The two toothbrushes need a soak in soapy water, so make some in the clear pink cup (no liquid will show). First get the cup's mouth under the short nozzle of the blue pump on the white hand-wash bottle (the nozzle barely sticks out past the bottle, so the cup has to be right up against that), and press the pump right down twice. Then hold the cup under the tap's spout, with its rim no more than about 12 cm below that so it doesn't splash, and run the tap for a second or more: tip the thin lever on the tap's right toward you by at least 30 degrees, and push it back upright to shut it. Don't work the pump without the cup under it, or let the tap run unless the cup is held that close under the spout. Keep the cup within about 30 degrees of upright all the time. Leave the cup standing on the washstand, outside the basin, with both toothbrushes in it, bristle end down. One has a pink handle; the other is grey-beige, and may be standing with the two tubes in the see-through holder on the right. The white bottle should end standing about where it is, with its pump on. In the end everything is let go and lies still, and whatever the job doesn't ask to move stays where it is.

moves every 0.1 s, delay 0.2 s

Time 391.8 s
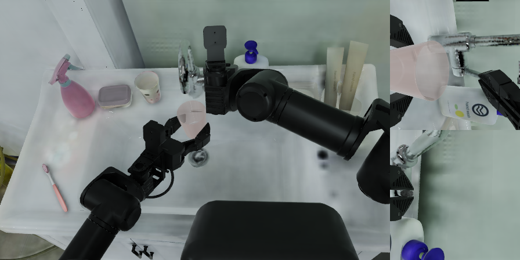C557 R491686419495565576600506502011e561643318 L473711392544536582588499453070e401682264

R500495515496500500500
R500495512497500500500
R500496509
R500496507
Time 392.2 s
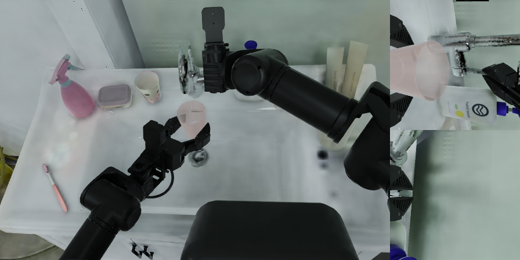C557 R491685424495571570600505503011e556636320 L473711392544536582588499453070e401682264

R500500500500500500500
R500500500
R500500496
R500499496
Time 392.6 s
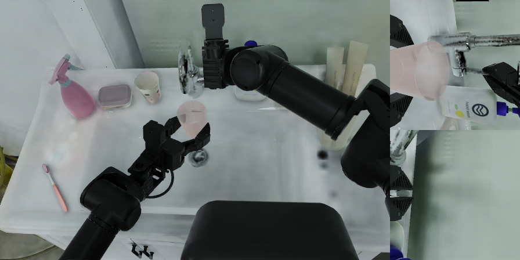C557 R491685424494571570600505502011e555635321 L473711392544536582588499453070e401682264

R500500497e503502500
R500500499
hold
hold
